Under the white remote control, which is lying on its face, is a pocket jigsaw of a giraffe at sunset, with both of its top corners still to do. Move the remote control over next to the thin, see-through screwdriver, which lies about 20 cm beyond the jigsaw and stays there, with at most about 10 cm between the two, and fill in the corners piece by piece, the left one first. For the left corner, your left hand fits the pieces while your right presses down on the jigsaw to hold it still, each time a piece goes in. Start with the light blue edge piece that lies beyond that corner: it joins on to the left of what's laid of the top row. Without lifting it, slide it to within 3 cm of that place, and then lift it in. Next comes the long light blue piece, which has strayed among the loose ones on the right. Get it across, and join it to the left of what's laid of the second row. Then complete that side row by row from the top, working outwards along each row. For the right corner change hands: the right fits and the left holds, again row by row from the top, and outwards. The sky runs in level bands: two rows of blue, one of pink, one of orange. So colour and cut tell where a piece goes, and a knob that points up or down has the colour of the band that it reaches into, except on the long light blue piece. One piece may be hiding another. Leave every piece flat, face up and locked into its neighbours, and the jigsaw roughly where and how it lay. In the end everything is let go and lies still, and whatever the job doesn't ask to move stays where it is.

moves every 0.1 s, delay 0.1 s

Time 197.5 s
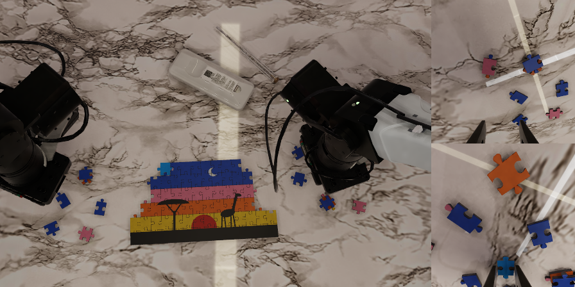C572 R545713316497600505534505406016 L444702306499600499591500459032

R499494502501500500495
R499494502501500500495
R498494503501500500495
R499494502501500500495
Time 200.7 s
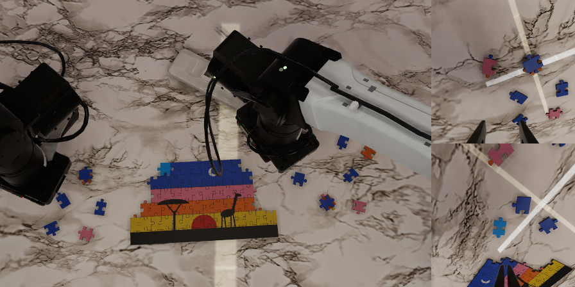C572 R528699319500600501558501418003 L444702306499600499591500459032

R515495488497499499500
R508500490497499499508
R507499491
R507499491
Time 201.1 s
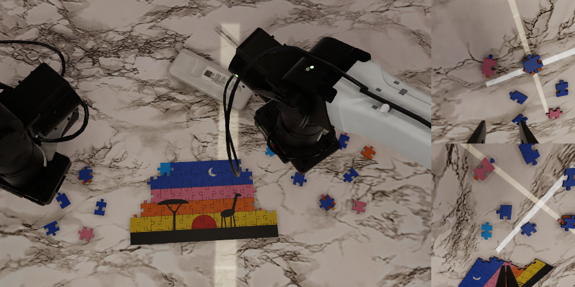C572 R530698318500600501559500419001 L444702306499600499591500459032

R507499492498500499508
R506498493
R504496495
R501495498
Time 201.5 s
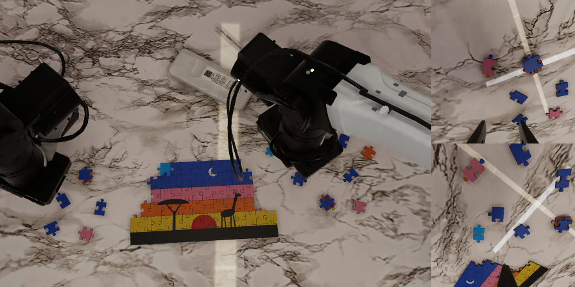C572 R532699316502600499559498419000 L444702306499600499591500459032

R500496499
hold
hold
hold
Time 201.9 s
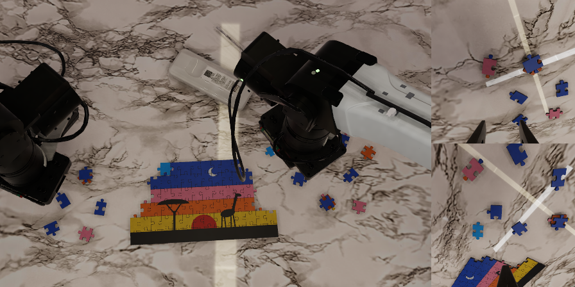C572 R532698316501600499559499419000 L444702306499600499591500459032

R494505506500502500514
R489508513501503501509
R484511519502504502512
R479514525503506502505
R481518525504508503514
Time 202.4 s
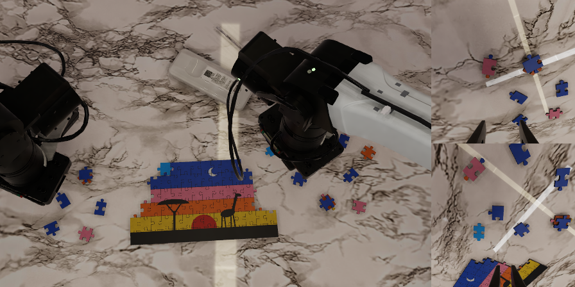C572 R531700317502600498558498419015 L444702306499600499591500459032

R486520522504509504509
R490519519505508504506
R492519516504508503500
R495522512503507502500
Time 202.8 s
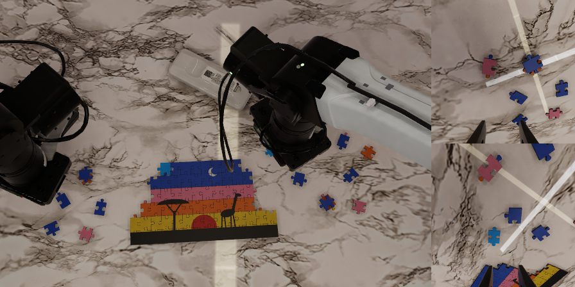C572 R528702321499600501554502416024 L444702306499600499591500459032

R497523510502507501500
R498523509502506501500
R498520509502505500500
R497519509503506501500
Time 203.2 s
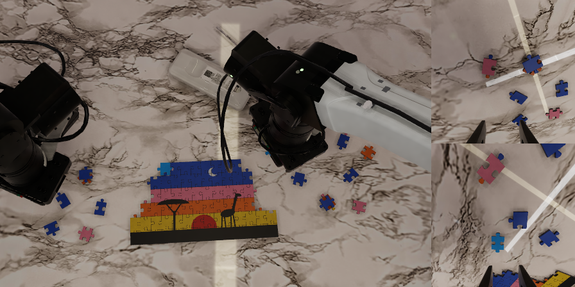C572 R528705322497600502551503414024 L444702306499600499591500459032

R498520509503506501500
R499518508502506500500
R498515508502505500500
R497511509502504500500
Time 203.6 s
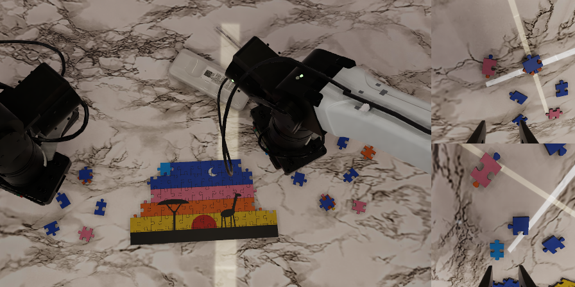C572 R528708322497600503549505413024 L444702306499600499591500459032

R498511509502503499500
R499511508502503499500
R499511508502503499500
R499510507
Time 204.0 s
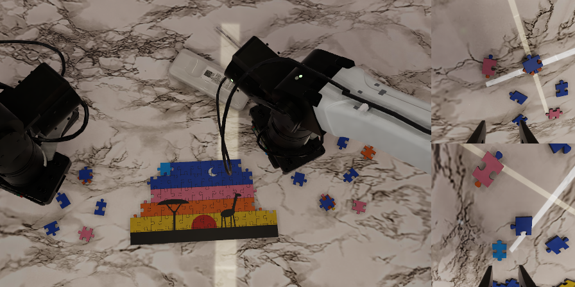C572 R527709322497600504547505412024 L444702306499600499591500459032

R500506506
R500502504
R500499502
hold
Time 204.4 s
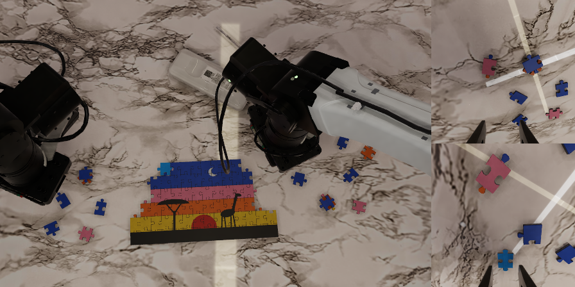C572 R527711324497600506546506411024 L444702306499600499591500459032

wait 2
R499502498
R499505497499498500500
R499505497
R499507497
R500509497
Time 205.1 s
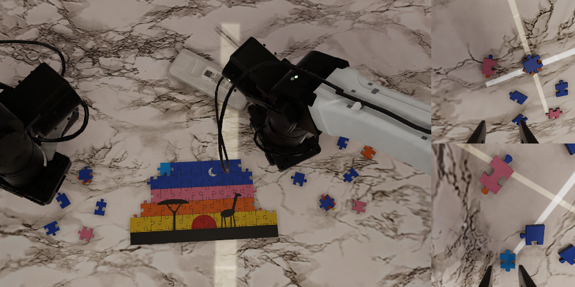C572 R527711324497600506546507411024 L444702306499600499591500459032

R500509496
R500508496
R500506496
R499505497
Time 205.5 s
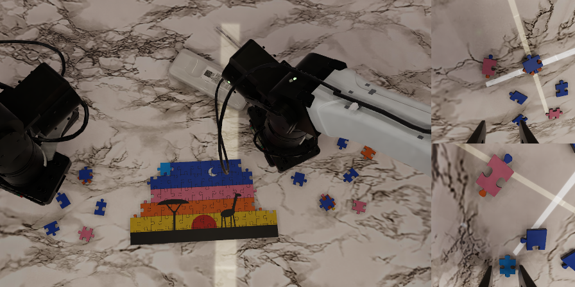C572 R527712324497600506546507411024 L444702306499600499591500459032

R500504496
R500504496
R500504496
R500503496
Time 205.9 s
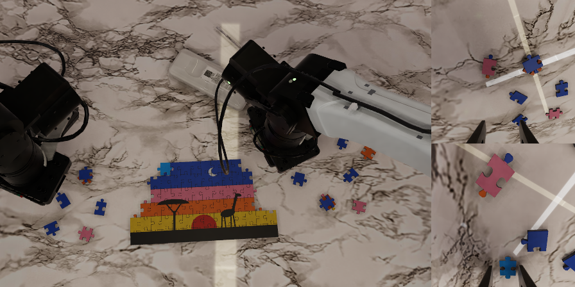C572 R527713324497600506546507411024 L444702306499600499591500459032

R500503497
R500503497
R500503498
R500503498
R500503498
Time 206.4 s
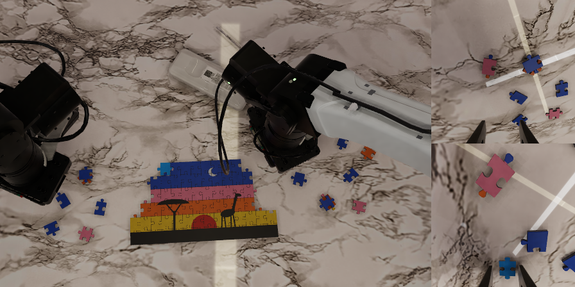C572 R527713324497600506546507412024 L444702306499600499591500459032

R501503498
R501502498
R501502498
R501503498
R501503498
R500501499499500500495
R500500500499500500495
R500500500499500500495
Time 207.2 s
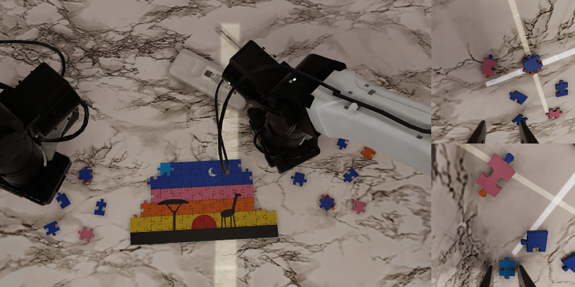C572 R527713324497600505547506412020 L444702306499600499591500459032

R499499501500500500495
R498497501500500500495
R498494501500500500495
R498494502501500500495
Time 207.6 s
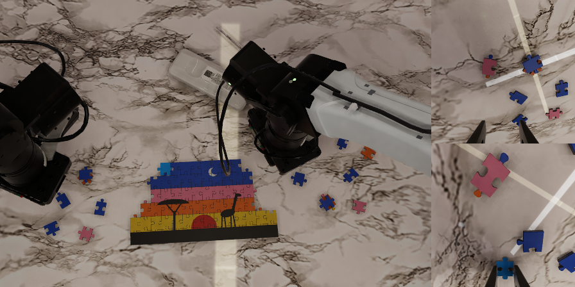C572 R528713323497600504547505412015 L444702306500600499591500459032

R498494503501500501495
R498494503501500501495
R498494503501500500495
R497483503501500500495
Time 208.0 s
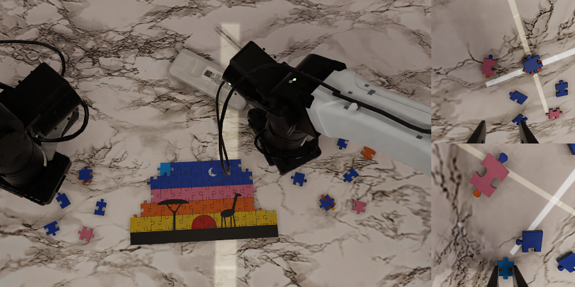C572 R528713323498600504547505412013 L444702306500600499591500459032

R497472503501500501508
R487463506501498501500
R475457509502495502500
R461462510502492502500
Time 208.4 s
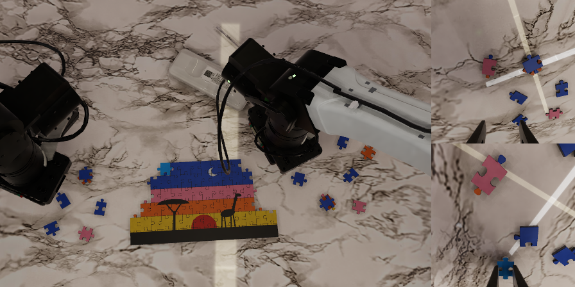C572 R526708325497600505548505412013 L444702306500600500591500459032

R455476505501489501500
R457489498499488498500
R459492489499487498500
R460489484500487499500
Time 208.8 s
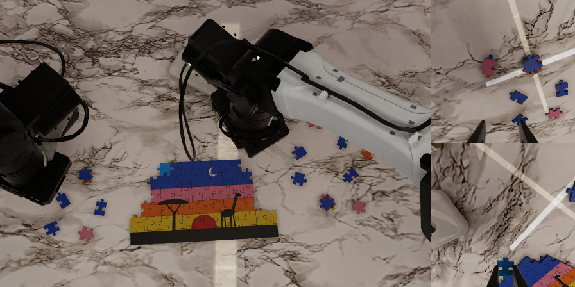C572 R511706327496600505557506418013 L444702306500600500591500459032

R465485482500489500500
R468490476501488500500
R472497472500488500500
R478500473500489500500
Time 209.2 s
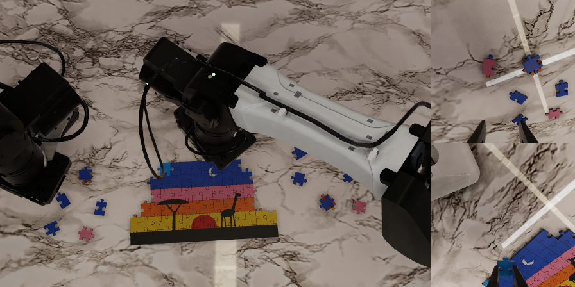C572 R501707320497600504567505426013 L444702306500600500591500459032

R476502470501489501500
R475501471501489502500
R476500473501490503500
R478502474501490502500
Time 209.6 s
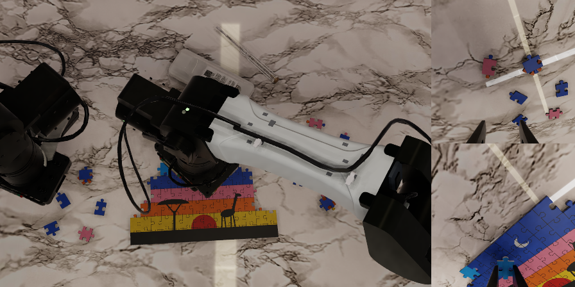C572 R496710311498600503575504434013 L444702306500600500591500459032

R482502479501491502500
R485501482501491502500
R487498485501492503500
R489497488501494502500
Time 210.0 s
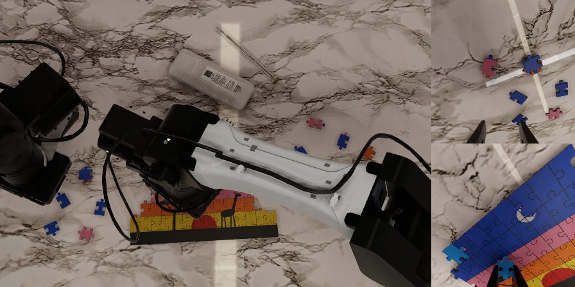C572 R492712305497600503581504441013 L444702306500600500591500459032

R491497489501494502500
R491497488500493502500
R490498486500491502500
R489498483500490502500
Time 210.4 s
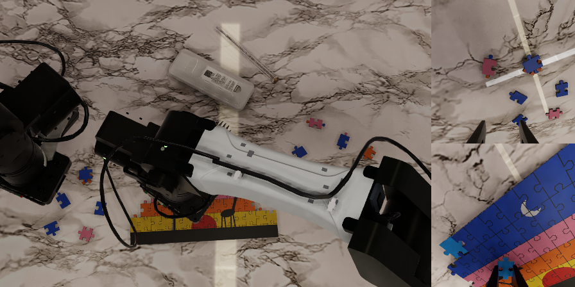C572 R491712304497600504583504444013 L444702306500600500591500459032

R489499483500491502500
R489499483499490502500
R490500484499488502500
R492500487498491502500
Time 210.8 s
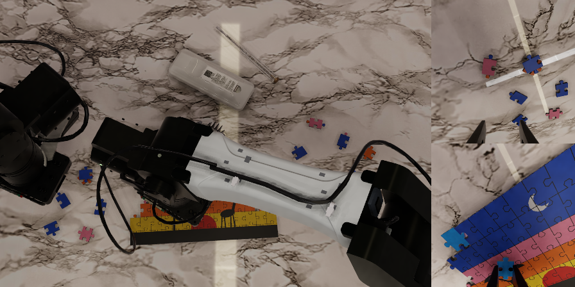C572 R490712303497600505587505450013 L444702306500600500591500459032

R493500487498493502500
R493500488498496502500
R494500488498497502500
R494500488498497502500
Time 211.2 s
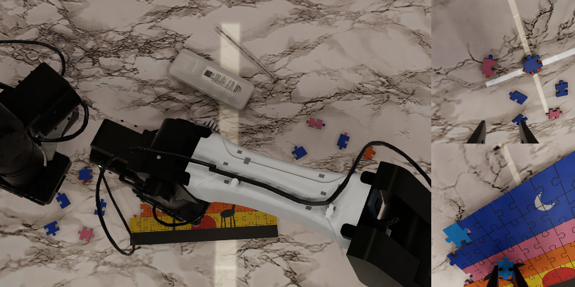C572 R490712303497600505588505453013 L444702306500600500591500459032

R494500488498497502500
R494500488498497502500
R494500488498498502500
R494500488498498502500
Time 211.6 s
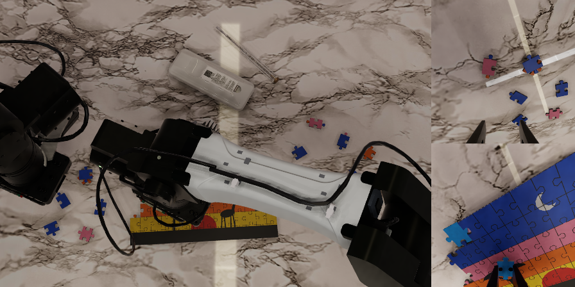C572 R490712303496600505589506454013 L444702306500600500591500459032

R494500488498498502500
R494500489498498502500
R494500488498498502500
R494500488498498501500
R497498494498499502524
R500496500498500502524
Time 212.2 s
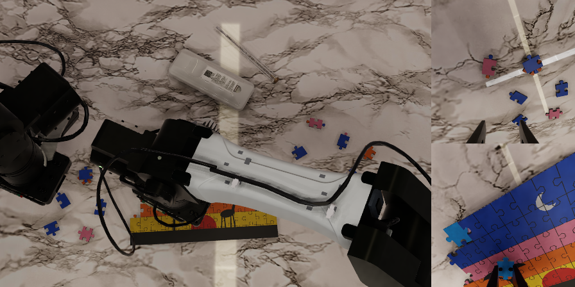C572 R489712303495600506589507454020 L444702306500600500591500459032

R502497499497500501517
R507498496496500498500
R508487496496500498500
R508476496497501497500
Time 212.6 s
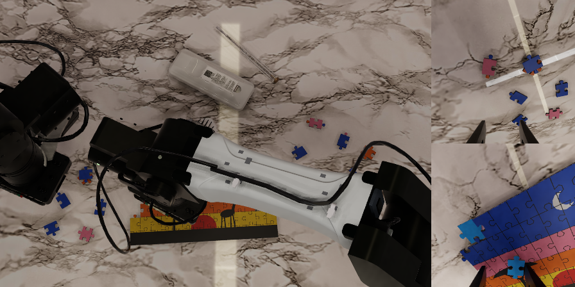C572 R487711304492599506589510455037 L444702306500600500591500459032

R514469494497502500500
R518462495499503503500
R525463496502505510500
R531463497505506516500
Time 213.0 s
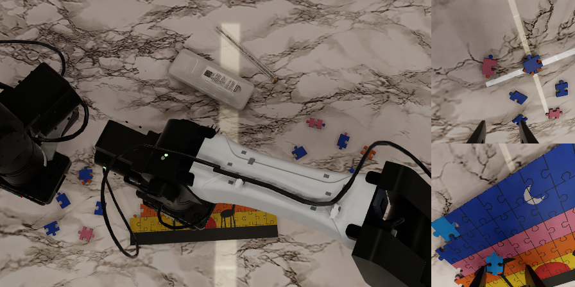C572 R495711299498600500589502455037 L444702306500600500591500459032

R529465499508507522500
R522468505510509526500
R517473509511510528495
R516476509511511527495
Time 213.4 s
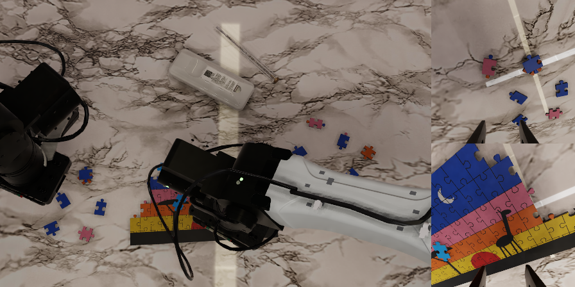C572 R511707294486599504587514452036 L444702306500600500591500459032

R516476508511510527495
R515475508511510527495
R510476510511510525495 L508497504
R505478512510511522495 L517493508
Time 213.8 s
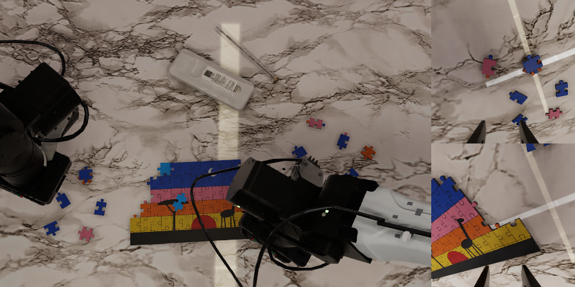C572 R522707291470595512580531449028 L444702306500600500591500459032

R494484515508510517495 L530494513500501499500
R490492517506509513495 L538498514
R488494518505509510495 L535504506496502502500
R489497517505508508495 L537506502495502502500
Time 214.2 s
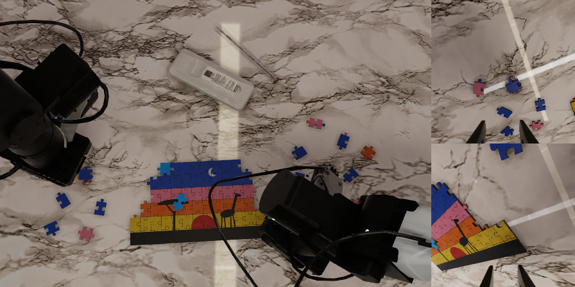C572 R523707291462591516574541447021 L455699313503600503591499459032

R491500516504507506495 L538505499495501502500
R493502515504506505495 L540504497496501501500
R493501514504505505495 L542504494496501501495
R494499514504505505495 L542505492495501502495
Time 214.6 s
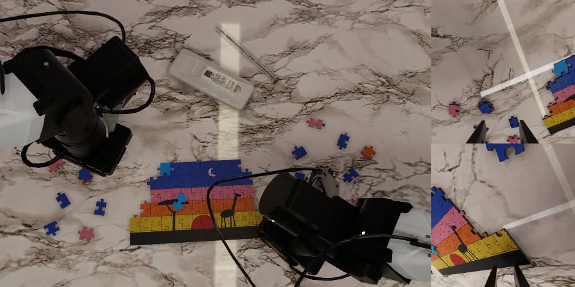C572 R522711291460590517573542446014 L468699316504600503590498457031

R494499514504505504495 L542505491495500502500
R496500513503505503495 L542506485495500502500
R497501512503505502495 L538506477495501502500
R499500511502505502495 L528506476495501503500
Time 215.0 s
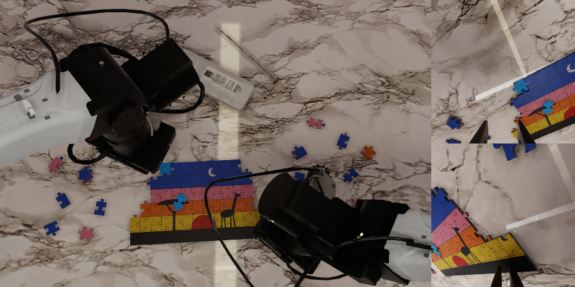C572 R521711292458589518572545447004 L482699315505600503589496456028

R500500511502505501500 L520512474495500502500
R501500511502505501500 L512518475495500503500
R501500510502505501500 L509521476496500503500
R501500510502505500500 L507522478496500503500
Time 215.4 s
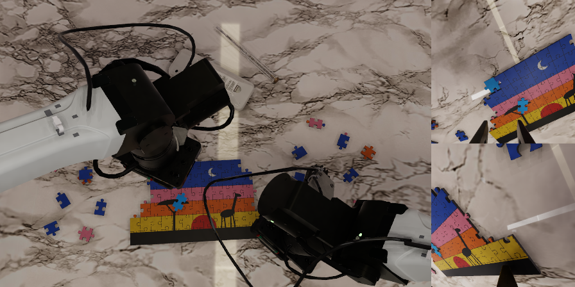C572 R520711292457588519571546447000 L488700310506600501589495455028

R503501510501505500500 L505524480496501503500
R504501509501505499500 L502525482496500503500
R504502509501505499500 L501525484496501503500
R505502508501505499500 L501524484496501503500
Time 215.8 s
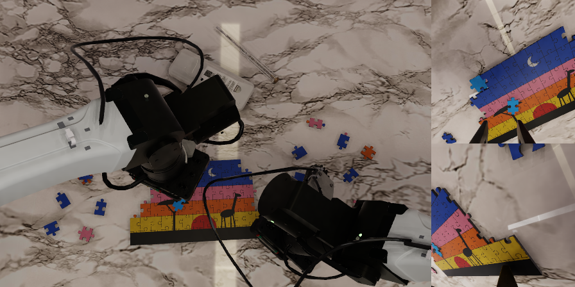C572 R520711292457588519571546447000 L491702307506600501589495455028

R505503508501505498500 L501523484496501503500
R507505507500505497500 L499524485496501503500
R509507506500505496500 L498525487496502503500
R509507506500505496500 L496523488496502503500
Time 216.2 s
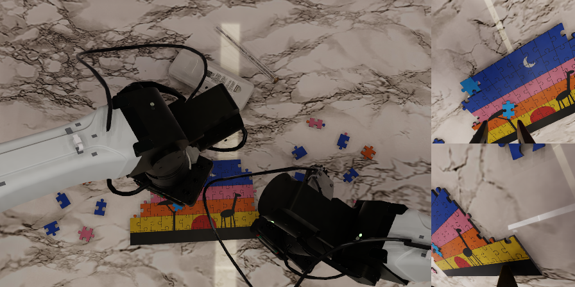C572 R520711292457588519571546447000 L492705306507600500589494454028

R509507506500505496500 L497520489496502503500
R509507506500505496500 L496517489497501503500
R509506506500505496500 L496515489497501503500
R509506506500505496500 L495515489497501504500
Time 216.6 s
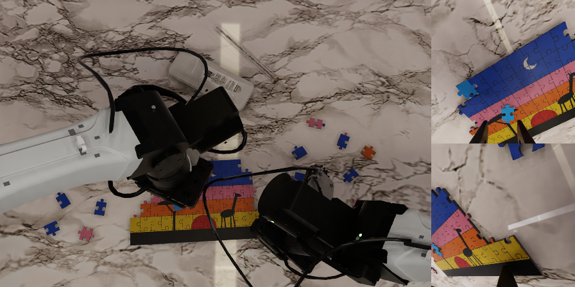C572 R520711292457588519571546447000 L492706306508600500589493454028

R509506506500505496500 L495515489497502504500
R509506506500505496500 L496513490497501503500
R509506506500505496500 L497510492497501502500
R509506506500505496500 L498504496
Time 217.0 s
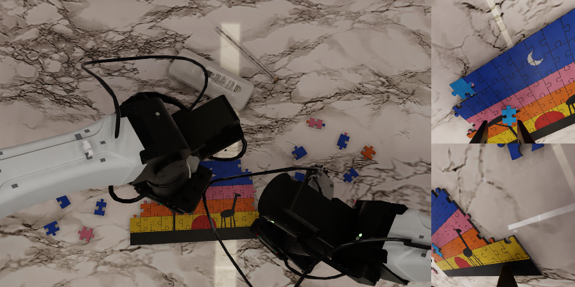C572 R520711292457588519571546446000 L491710303504600497588495453028

R509506506500504496500
R509506506500504496500
R509506506500504496500
R509506506500504496500
R509506506500504496500
R509506506500504496500 L501499500501498500500
R509506506500504496500 L503499499501497500500
R509506506500504496500 L505499498501496500500
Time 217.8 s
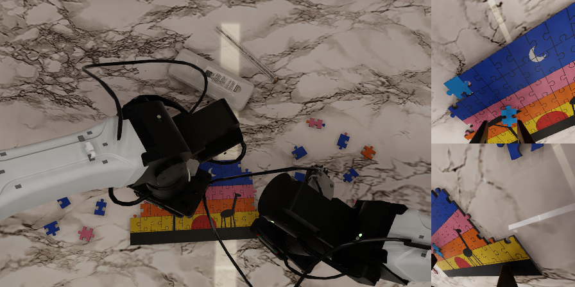C572 R520711292457588519571546446000 L491710303505600497589494454028

R509506506500504496500 L506498497501495500500
R509506506500504496500 L505498498501496500500
R509506506500504496500 L504498501501497500500
R509506506500504496500 L503498502
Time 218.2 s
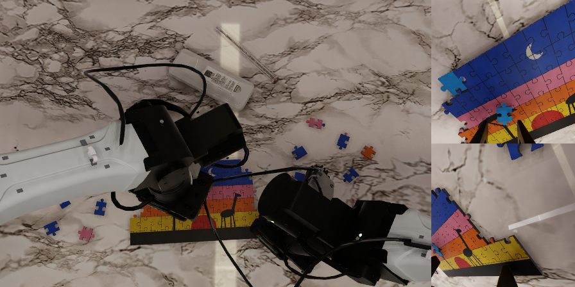C572 R520711292457588519571546446000 L492710302505600497590494457028

R509506506500504496500 L503498503
R509506506500504496500 L503498503
R509506506500504496500 L503498503
R509506506500504496500 L504498503
